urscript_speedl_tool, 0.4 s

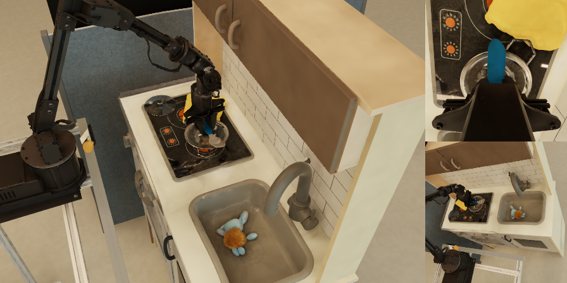R -20 655 706, 0 100 0, 85 0 52, 19. Camera 775, 0 71 71, 100 0 0

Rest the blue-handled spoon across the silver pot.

speedl(in_tool([-0.001, 0.001, 0.001, 0.00, 0.00, 0.00]), a=5)
rq_move(255)
